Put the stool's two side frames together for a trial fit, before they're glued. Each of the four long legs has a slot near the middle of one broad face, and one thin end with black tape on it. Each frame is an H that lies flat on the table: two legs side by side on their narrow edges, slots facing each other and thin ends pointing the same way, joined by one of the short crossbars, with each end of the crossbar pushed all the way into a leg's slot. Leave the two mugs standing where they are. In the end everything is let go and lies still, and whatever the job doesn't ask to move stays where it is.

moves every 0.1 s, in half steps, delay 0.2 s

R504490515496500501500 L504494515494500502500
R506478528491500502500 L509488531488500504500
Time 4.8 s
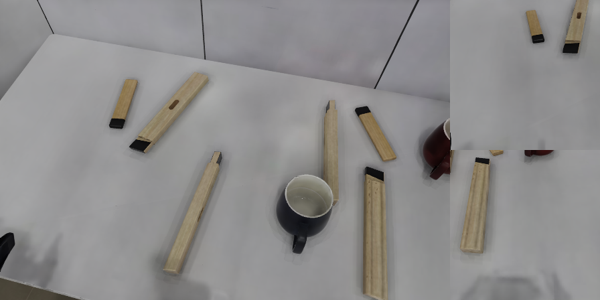C556 R570615252522552582597498476100 L417610292517550585597505477100

R513466553485500504500 L516482556481502505500
R520458571485500504500 L522474574479502506500
R521458580485500504500 L524474583479502506500
R523470581485498504460 L525484587481502505460
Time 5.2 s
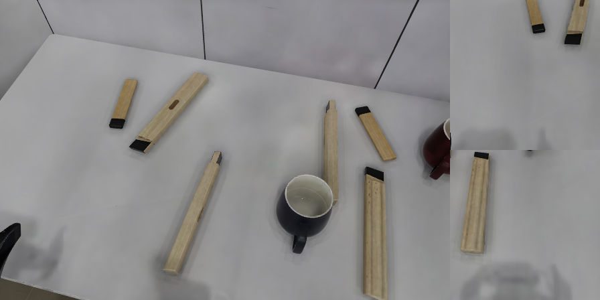C556 R571613257521559578597498476100 L418610297516559580597506477100

R520480581487498503460 L526494589482500503460
R518488582488498504474 L525502592482500503470
R511490557494500502493 L520498565490500500489
R505504539498500501500 L519504564493500498500
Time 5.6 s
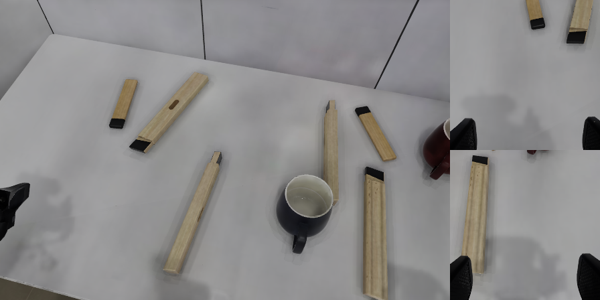C556 R574610269517568571597499477064 L422609310513570570597506476063

R498516530498500501500 L520512571494498495500
R492528529497498502500 L522522584491496495500
R494526522 L519512564495498496500
R493530521 L517512565496496495500
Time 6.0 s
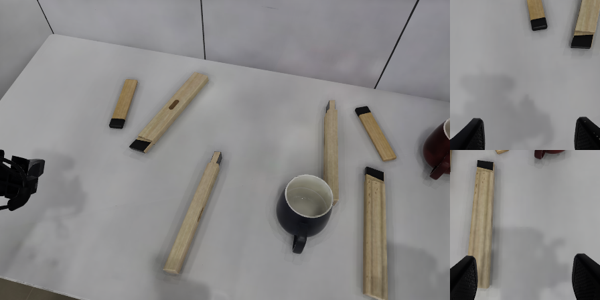C556 R574611275515570570598501478061 L424612320512575564597505476056

R492536522498500501500 L515516572496494495500
R488544524 L516522586495492494500
R493532518 L513514566498494494500
R493532521 L516514566499494496500
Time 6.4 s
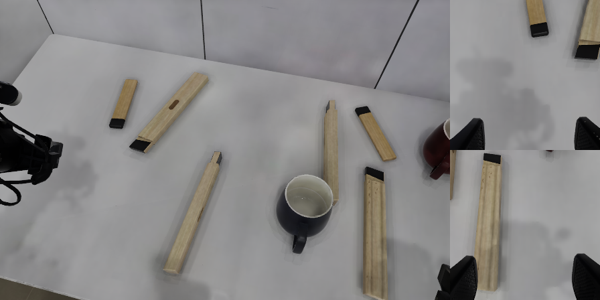C556 R571616278513572569598502479061 L426617330511579560597503477056

R494534525499502498500 L519518574498492497500
R492542529 L522522587498492497500
R494530522 L517514565
R493530523499500498500 L522514564499496498500
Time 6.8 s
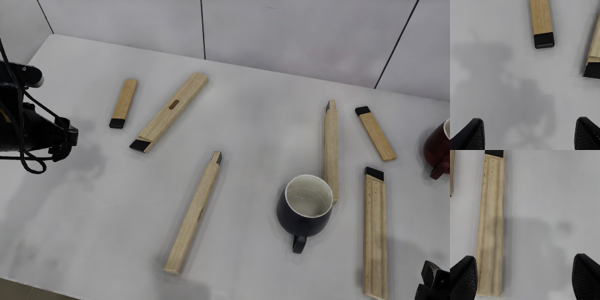C556 R570623282513573568598503478061 L428623343509582556598501482056

R490534526 L527516570
R488542530496500498500 L532524584499496498500
R492530522 L525516564
R490530520496500498500 L526516563500498500500
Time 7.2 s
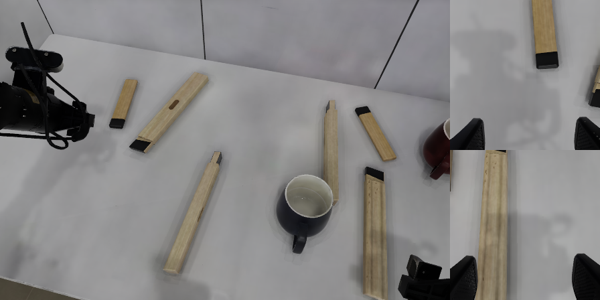C556 R568627285513573567598503478061 L430627351508584554599500484056

R486534521 L530518571500498500500
R483542523494498499500 L535526581497496500500
R486532518 L527518560
R484530515496496498500 L524518557499498498500
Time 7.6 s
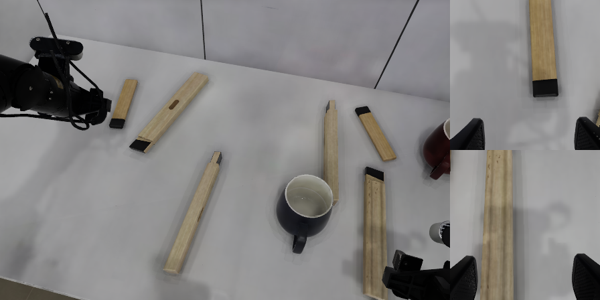C556 R566632288513575565597502477061 L434631361507585552599500486056

R483530513496498498500 L522518554497498500500
R481530512494498499500 L520522555
R485528509 L518520547497498500500
R488524507496498498500 L517516538497498500500
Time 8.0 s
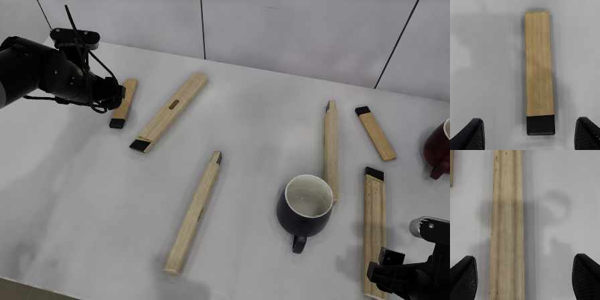C556 R563637290513577563598502478061 L436635371506586550599500488056

R492516506 L514510527
R494514505 L512508521
R492514503496498498500 L510506520497500500500
R492514503 L510506520
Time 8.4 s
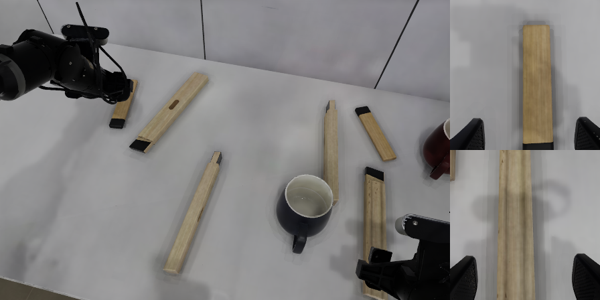C556 R561640291513578561598501478061 L438639377505587549599500490056

R492514503 L509506518
R492510503 L508508517499498498500
R492510503498496497500 L506508518
R497508502 L507504515
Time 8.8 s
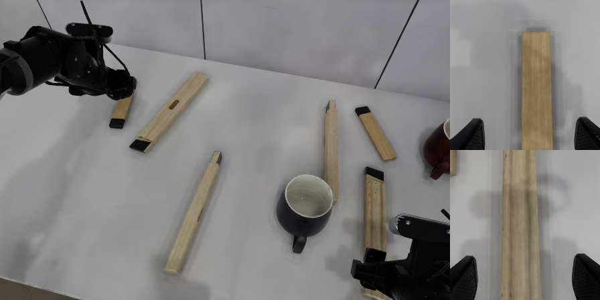C556 R560642292513579560598501478061 L438640379505588548599500490056

R498508501 L506500511
R500504503 L505498506
R500504503 L504498505
L504498505
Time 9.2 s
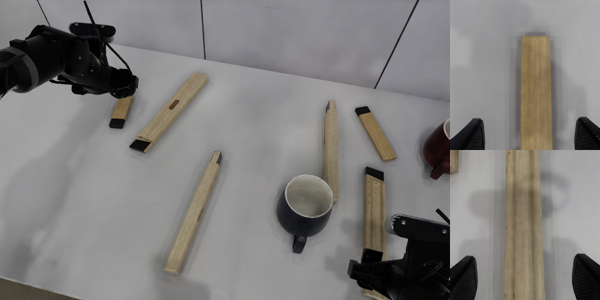C556 R560642292513579559598500478061 L439641380505588548599500490056

L504498502
hold
hold
hold
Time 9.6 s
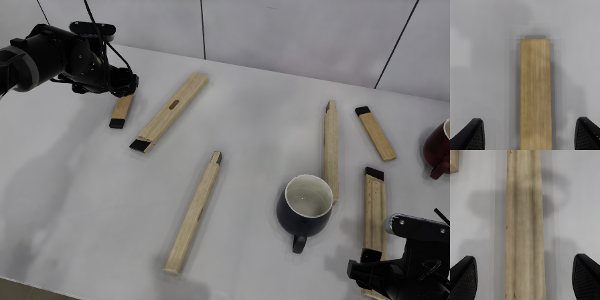C556 R559643292513579559598500479061 L439641381505588548600500490056

hold
hold
R503510510 L505510509
R507518522500502500500 L508520519498502501500
R511532537 L510538530
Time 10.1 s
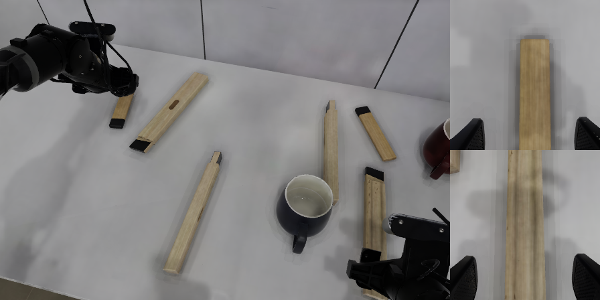C556 R559643292513579559598499480061 L439641381505588548600499491056

R513538543503506500500 L511544534
R510536543504504502500 L511544534502504499500
R509522531504504502500 L509526528
R507516525 L507520525
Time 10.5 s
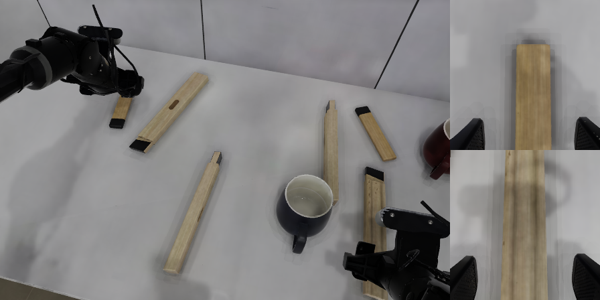C556 R561649297514580559598498480061 L440647385505589545600500491056

R506516521 L503516523
R506514521 L502516522
R508510519 L499516518
R508508519 L498512517
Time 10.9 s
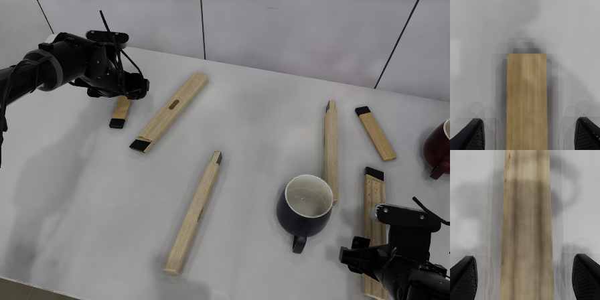C556 R561653300514580559598498480061 L442652388506589546599499490056

R508506517 L498510517
R508506517 L498510517
R508506517 L498510517
R507502515 L497506515
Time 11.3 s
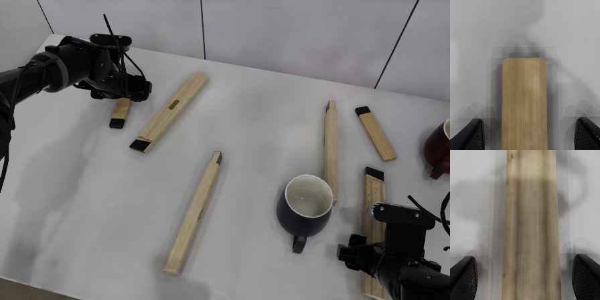C556 R561656302513580559598499481061 L442655389506589546599499490056

R506498511 L496502511
R506498505 L495504506
R508498504501504502460 L496504505501502502460
R508498504500504500460 L496504505501502502460
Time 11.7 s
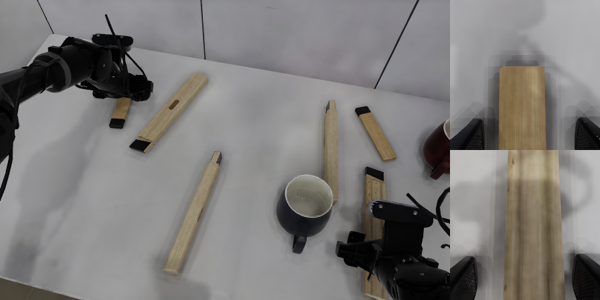C556 R561657304512579560598499481061 L443656391506588546599498490056

R508498504500504500460 L495504504501502502460
R504498502500504500467 L494504502501502502472
R504498502500504500467 L497504502501502502472
R506498501500502500467 L498504501500500500472
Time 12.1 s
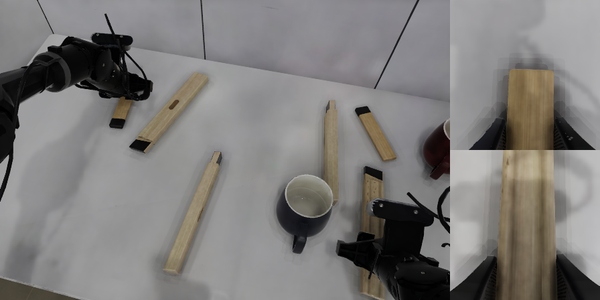C556 R561657304512579560598499480034 L442655391506588547599499489028

R506498501
R503500500
hold
hold
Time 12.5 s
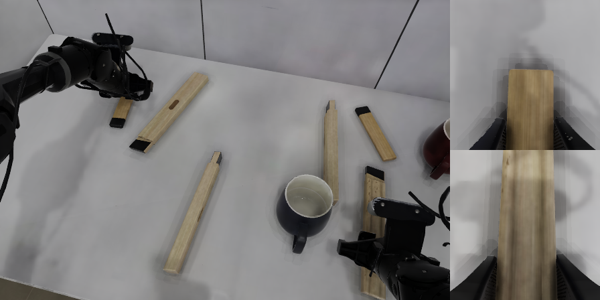C556 R562657304513579559598499480034 L442655391507588547599499488028

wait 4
R500492500 L499490498
R501484502 L499476498
R501466502 L499448498
R501450502 L500420497
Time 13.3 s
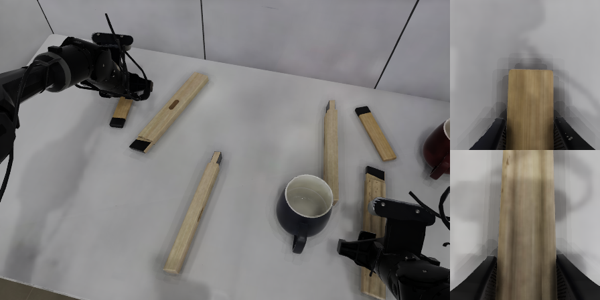C556 R562656304513580559598500479034 L442655392507588547599499489028

R500430503503500500490 L512404486503508498490
R498420501504500502490 L520398474505516494490
R487420500506498511490 L532412453509526488490
R478424497506498521490 L540430434509532485490
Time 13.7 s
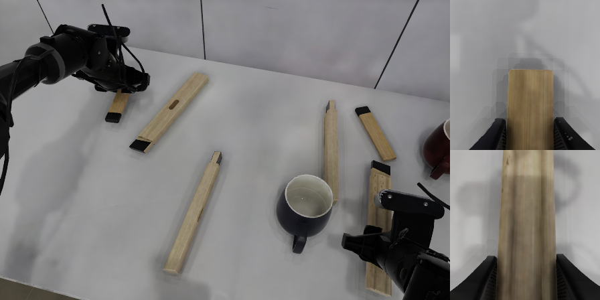C556 R562650304514580559597500478034 L442648390507589545599499488028

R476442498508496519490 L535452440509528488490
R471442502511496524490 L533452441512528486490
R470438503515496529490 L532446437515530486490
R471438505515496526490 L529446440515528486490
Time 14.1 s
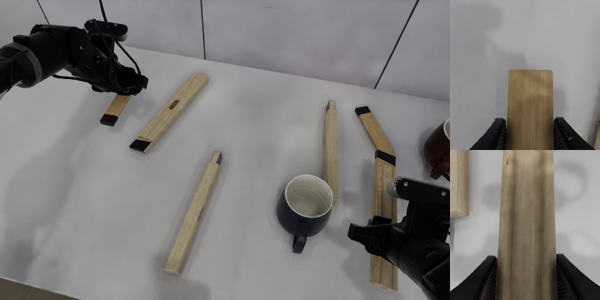C556 R560640303507580559597508477034 L447641381519588544596492473028

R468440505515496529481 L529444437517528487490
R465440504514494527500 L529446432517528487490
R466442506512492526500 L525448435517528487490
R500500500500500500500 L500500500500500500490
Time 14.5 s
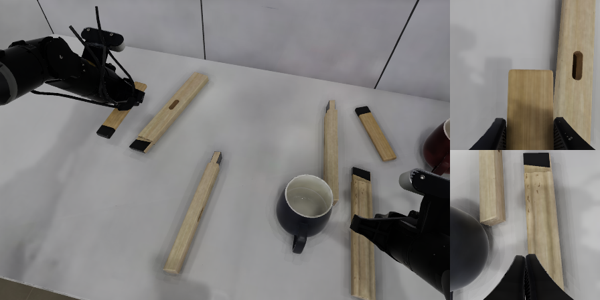C556 R554631303492576564594527479000 L451636368534583544589487457028

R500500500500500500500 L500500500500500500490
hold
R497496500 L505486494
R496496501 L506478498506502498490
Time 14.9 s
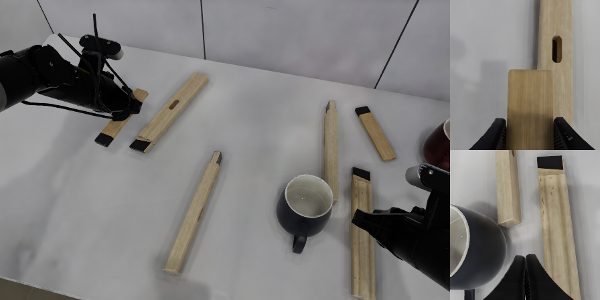C556 R553630304490576564593530479000 L451637366536583543588485455028

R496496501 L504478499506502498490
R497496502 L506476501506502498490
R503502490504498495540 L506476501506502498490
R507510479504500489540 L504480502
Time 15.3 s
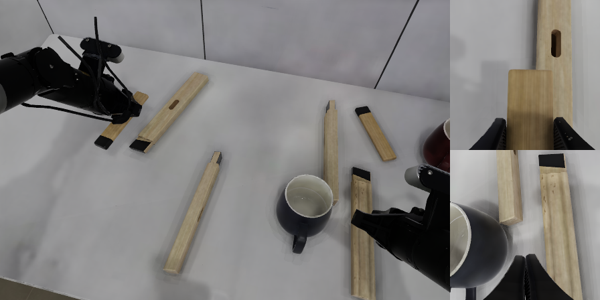C556 R553630303490576564593530479000 L451637365536583542587486454028

R511532471501500479540 L503486500
R514548472498498468530 L501492502
R512560483497496464516 L501496502
R509568493496496462506
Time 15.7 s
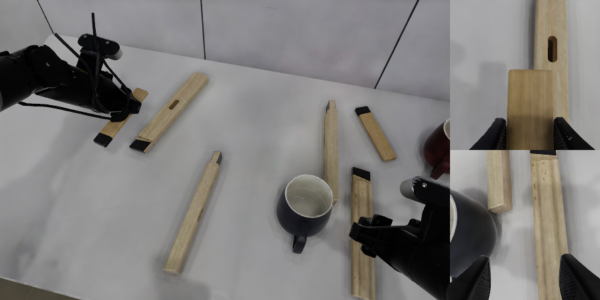C556 R554634299495578562595523479049 L452635365537582544587486453028

R506572508498496471500
R503564518501496479500
R499548518503494488500
R498538520502494493500
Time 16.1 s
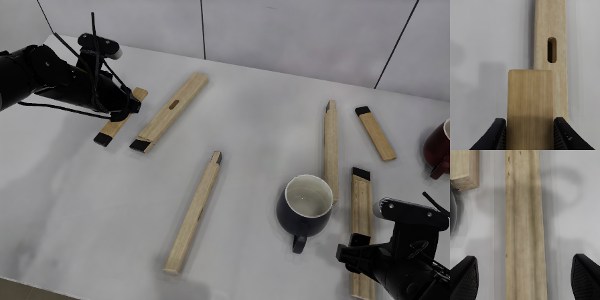C556 R556645298510579560598503480059 L452635365537582544587486453028

R496530518
R495528516
R498526514
R501522512
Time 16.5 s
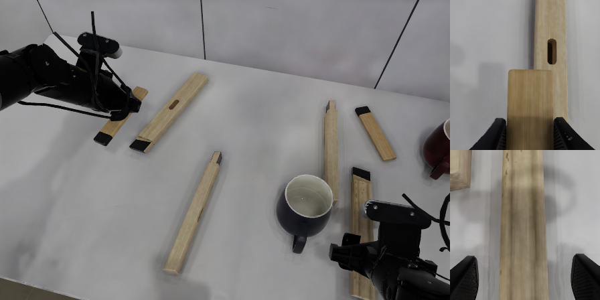C556 R556650301512578561598498482059 L452634365537582544587486453028

R502520509
R499514506
R499514506
R502516506
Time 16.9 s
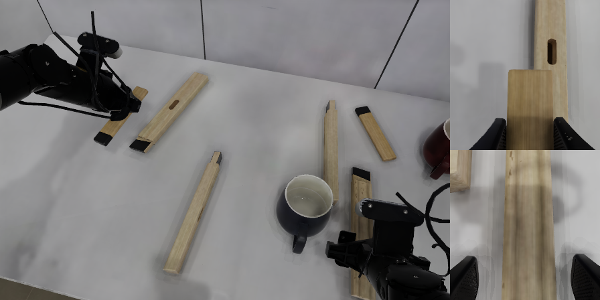C556 R556653304511578561599499483059 L452634365537582544587486453028

R502514506
R501510504
R498506501
R500504500498500501460
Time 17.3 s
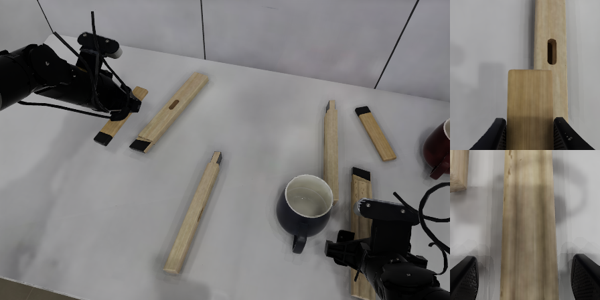C556 R556655305511578561599499483059 L452634365537582544587486453028

R500502500498500501460
R500502500498498501460
R497502500500500503467
R497502500500500503467
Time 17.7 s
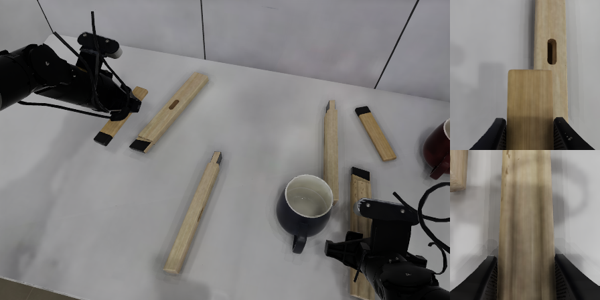C556 R556656305511578561599499483034 L452634365537582544587486453028

R499502498498500501467
hold
hold
hold
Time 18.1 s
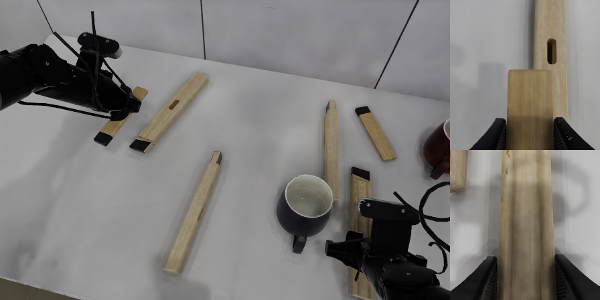C556 R556656305511578561599499483034 L452634365537582544587486453028

hold
R500492500 L508496491500504497490
R500484500 L518492481502508496490
R500464500 L535484460502518493490
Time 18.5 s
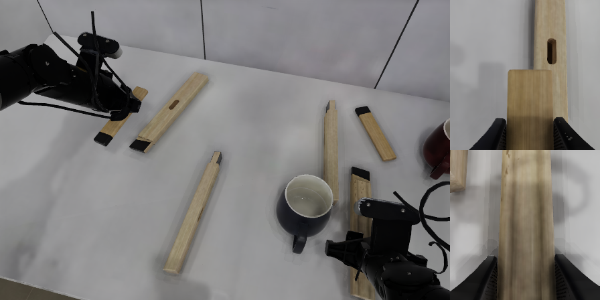C556 R556656305511579561599499483034 L452634365537582544587486453028

R501444502 L547480440503526490490
R501448504 L541484448501522492490
R506434501504502499490 L544486443503524490490
R512422496504506502490 L548484438504526489490
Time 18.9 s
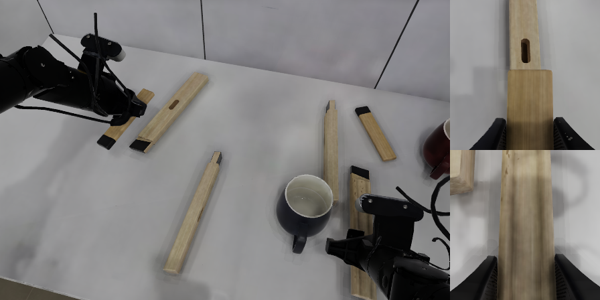C556 R555652304509580559599501484034 L456632361544579542582483445028

R511434494 L540488447504522492490
R505432481504504512490 L543486444503524490490
R501428469503506520490 L545486437503526490490
R500436474505504519490 L538490445503522490490
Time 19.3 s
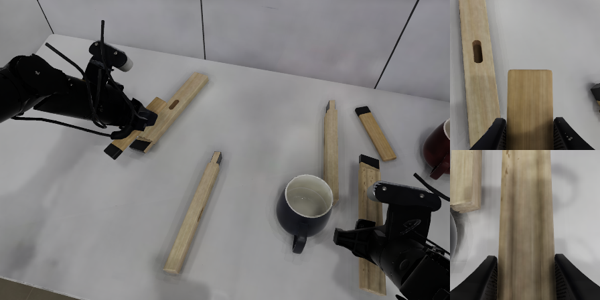C556 R556643304509579560598503481034 L463629353553576538574481436028

R485438471505502526490 L541488438503526490490
R473438465507498532490 L544486433504528489490
R459434466511496540490 L550486424505534486490
R448434469512494544490 L550486418506536485490
